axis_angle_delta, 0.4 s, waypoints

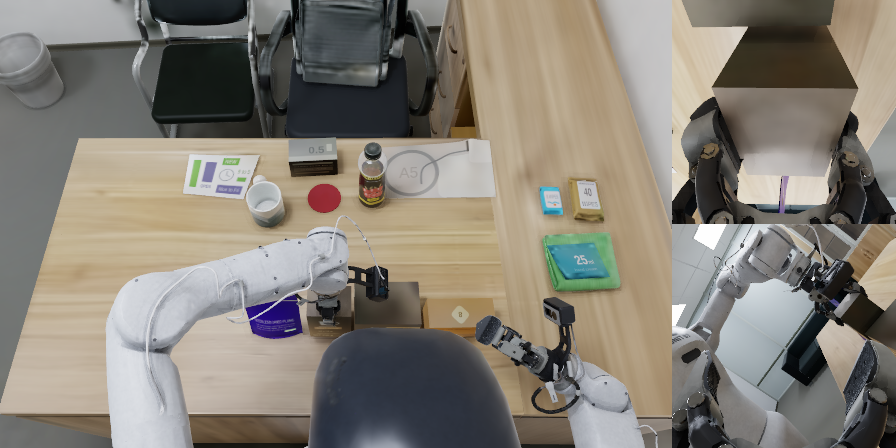R 334 -233 253, 36 87 34, 57 8 -82, 108. L 428 71 143, 0 0 -100, -100 1 0, 70. Camera 67 32 1214, 46 2 -89, 1 -100 -2

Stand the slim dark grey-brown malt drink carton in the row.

right position: 0.0 0.0 0.0; rotation: 0.79 -0.34 -0.50 0.1; gripper: 10.9
left position: 0.1 0.3 -0.9; rotation: 0.87 -0.46 0.18 0.4; gripper: 2.9
